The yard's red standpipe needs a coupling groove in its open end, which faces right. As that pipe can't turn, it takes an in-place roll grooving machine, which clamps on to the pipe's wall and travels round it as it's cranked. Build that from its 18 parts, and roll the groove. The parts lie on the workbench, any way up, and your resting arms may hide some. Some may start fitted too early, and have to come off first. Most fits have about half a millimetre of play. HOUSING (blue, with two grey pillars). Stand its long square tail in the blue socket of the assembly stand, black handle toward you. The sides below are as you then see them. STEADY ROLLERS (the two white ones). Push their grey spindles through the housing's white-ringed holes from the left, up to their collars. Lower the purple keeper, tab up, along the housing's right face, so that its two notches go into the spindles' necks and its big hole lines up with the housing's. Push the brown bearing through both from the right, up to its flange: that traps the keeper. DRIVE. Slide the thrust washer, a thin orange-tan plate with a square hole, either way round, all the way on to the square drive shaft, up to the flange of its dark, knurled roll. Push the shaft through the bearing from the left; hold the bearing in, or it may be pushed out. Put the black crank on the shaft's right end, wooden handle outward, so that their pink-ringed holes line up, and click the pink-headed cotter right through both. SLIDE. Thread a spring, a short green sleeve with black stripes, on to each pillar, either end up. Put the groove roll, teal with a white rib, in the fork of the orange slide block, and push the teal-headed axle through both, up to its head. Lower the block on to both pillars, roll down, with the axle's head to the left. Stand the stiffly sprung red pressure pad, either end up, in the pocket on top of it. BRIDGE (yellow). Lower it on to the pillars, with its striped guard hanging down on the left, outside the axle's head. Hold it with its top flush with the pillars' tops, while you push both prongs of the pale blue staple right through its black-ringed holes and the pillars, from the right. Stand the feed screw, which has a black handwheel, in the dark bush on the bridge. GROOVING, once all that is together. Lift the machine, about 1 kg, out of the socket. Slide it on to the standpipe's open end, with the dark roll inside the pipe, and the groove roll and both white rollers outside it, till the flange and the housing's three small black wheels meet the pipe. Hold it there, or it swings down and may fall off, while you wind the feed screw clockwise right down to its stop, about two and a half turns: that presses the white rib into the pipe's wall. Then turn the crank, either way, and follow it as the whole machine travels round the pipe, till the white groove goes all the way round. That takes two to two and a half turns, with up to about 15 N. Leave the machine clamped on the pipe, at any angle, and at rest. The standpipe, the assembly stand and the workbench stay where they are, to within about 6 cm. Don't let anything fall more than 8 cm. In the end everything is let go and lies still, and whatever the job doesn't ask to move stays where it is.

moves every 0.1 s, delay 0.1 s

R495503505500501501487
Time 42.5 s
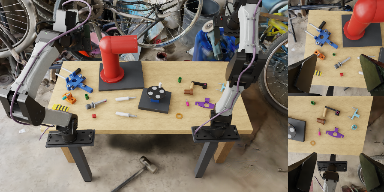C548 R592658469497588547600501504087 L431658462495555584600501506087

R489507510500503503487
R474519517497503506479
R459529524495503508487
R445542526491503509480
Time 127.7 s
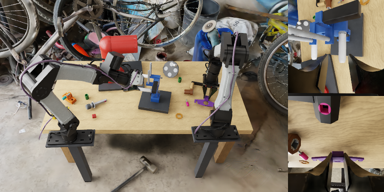C548 R585741464489599495598510482021 L499704447585549517487551415041

R434448534547472525490 L509472502488507479500
R432444532549469526490 L510468503487509478500
R433441528548468525490 L509464504488511479500
R434439524548467524490 L509459506490512479500
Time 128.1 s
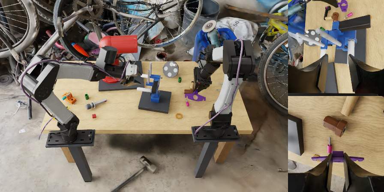C548 R567730467464589527593533516021 L500695451594532510494546411041

R434434520549465524490 L507469506494512481500
R434429516550464524490 L505482505495511483500
R435425510551463524490 L502504502494510489500
R435422504552462523490 L499517499493508493500
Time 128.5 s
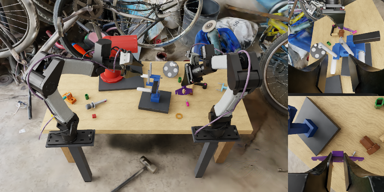C548 R549717467436565540573538557021 L502686456599514501495545411041

R442426498549464521490 L497526495491505498500
R447429494546466520490 L495534491488503502500
R457437492540471517490 L496529491489502503500
R463443490536474515490 L496523492491501503500
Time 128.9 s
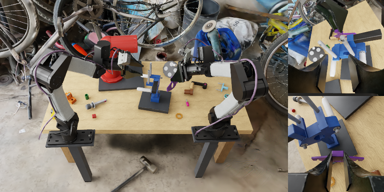C548 R534706463414539534545525586022 L501690457599511497493542409041

R471449491532478513490 L496519492492501503500
R475454491528482512490 L496519492492500503500
R479458493526485510490 L496519493492500503500
R481460494525487510490 L496519493492500503500
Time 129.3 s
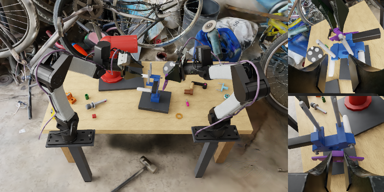C548 R528700460407527524529514595022 L501691456599511496492541409041

R483467498522490508490 L497516494493500503500
R484474500519493507490 L498510496495500502500
R486482500514494505490 L499506498
R488490500510495504490 L500504498
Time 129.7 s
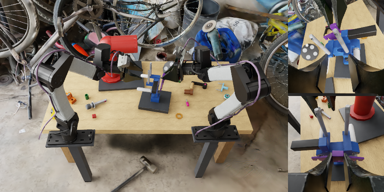C548 R525698458404521520522506597022 L500694455599513496492536407041

R491490502508497503490 L500503499
R492486503509497504490 L500502499
R493481504510498504490
R493480505510498504490
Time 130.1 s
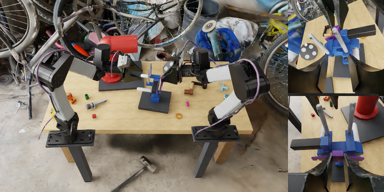C548 R524700457404522519521507598022 L500695455599513496492535407041

R494481504509498504490
R494481504509498504490
R495483504508498503490
R496485503507499503490
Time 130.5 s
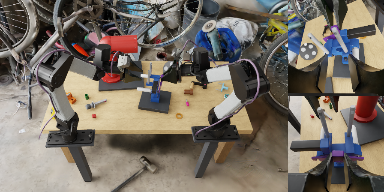C548 R523699458404520519520504598022 L500695455599513496492535407041

R497487503505499502490
R498489502504499502490
R499491502503499501490
R499492502
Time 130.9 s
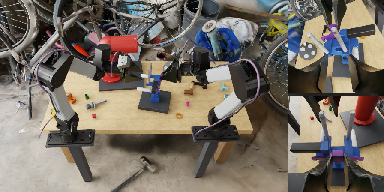C548 R522697458403518519519501598022 L500695455599513496491534406041

R499493502
R500497501
hold
hold
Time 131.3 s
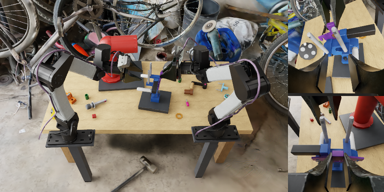C548 R522696458403517519519499598022 L500695455599513496491534406041

hold
R500502500
R500503501501500500490
R500506501
R499509501
R498513500499500500490
R497518498496500499490
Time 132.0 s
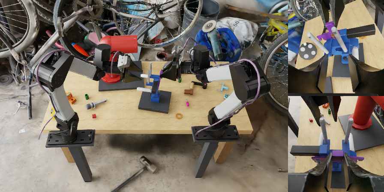C548 R522695459403515519519496598022 L500695455599513496491534406041

R498519497495500499490
R499517496495500499490
R499515495496500499490
R499515495496500499490
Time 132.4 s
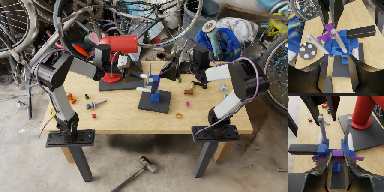C548 R522696460403516519519497598022 L500695455599513496491534406041

R499515495496500499490
R499515495496500499490
R499512496496500499490
R499507497497501499490
R500503499
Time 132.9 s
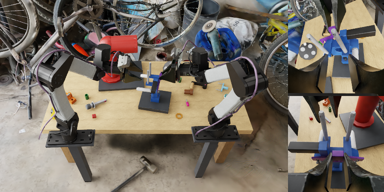C548 R521699459403517519519499598022 L500695455599513496491534406041

R500502499
R500502499
R500502499
hold
